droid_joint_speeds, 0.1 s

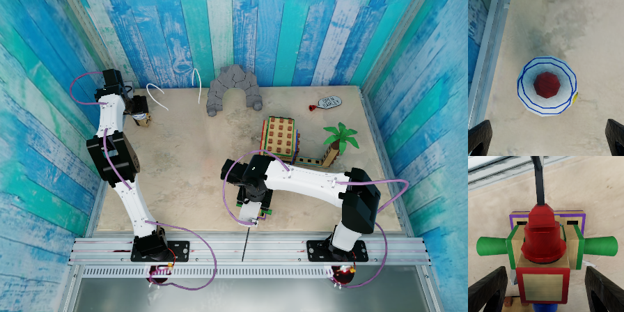R joints 65 99 81 -72 0 -100, 134 -22 112, -1 -1 -100, 27 96 -1, 55. L joints 17 126 117 -50 3 4, 529 453 133, 49 10 -87, 20 -98 0, 87. Camera -152 25 943, 49 2 -87, 0 -100 -2

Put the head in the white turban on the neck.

[0.00, 0.00, 0.00, 0.00, 0.00, 0.00, 0.39, 0.00, 0.00, 0.00, 0.00, 0.00, 0.00, 0.04]
